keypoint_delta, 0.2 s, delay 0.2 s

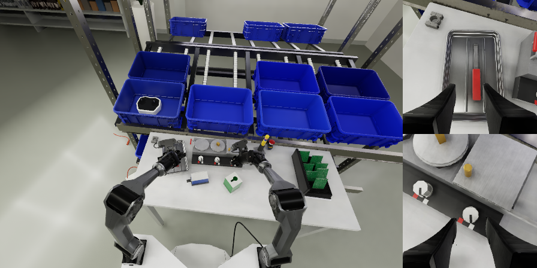R 228 867 499, -22 87 45, 91 1 42, 38. L -140 834 497, -13 80 58, 98 0 22, 38. Camera 953, 2 79 62, 100 -3 0

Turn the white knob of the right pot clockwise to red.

R494535510497500499505500503 L500500500504500501496500499
